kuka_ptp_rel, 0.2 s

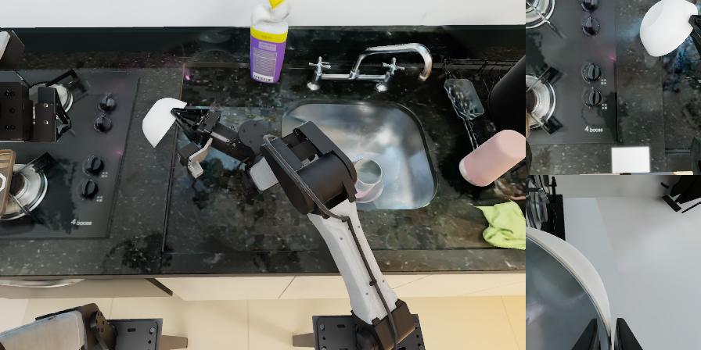R joints 32 148 76 87 -34 -81, 446 139 271, 39 90 21, -7 -20 98, 12. L joints 13 77 97 -83 7 11, 277 295 474, 46 -1 -89, 0 -100 1, 98. Camera -5 -8 870, 45 -6 -89, -2 -100 5

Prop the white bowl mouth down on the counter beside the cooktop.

R: PTP_REL {A1 -0.30, A2 -0.40, A3 -0.92, A4 0.64, A5 -0.30, A6 0.08}
R: GRIP(21.0)
